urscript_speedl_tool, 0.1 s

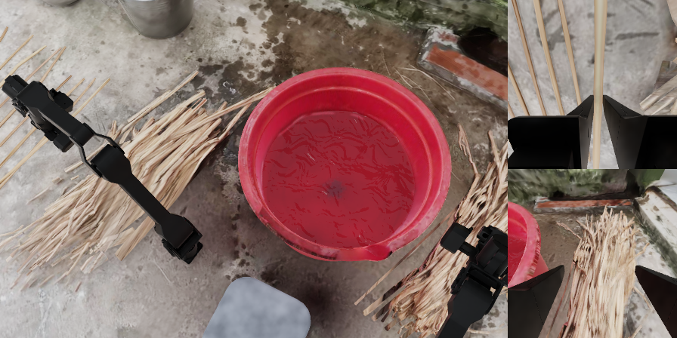R 531 1387 387, 44 63 64, 82 0 -57, 86. L -564 1599 766, -10 99 9, 75 13 -65, 10. Camera 1677, 0 93 38, 100 0 0

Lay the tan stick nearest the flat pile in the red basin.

speedl(in_tool([0.000, 0.000, 0.000, 0.00, 0.00, 0.00]), a=5) # right
rq_move(0) # right
speedl(in_tool([0.014, 0.002, -0.023, 0.04, 0.00, 0.02]), a=5) # left
rq_move(229) # left
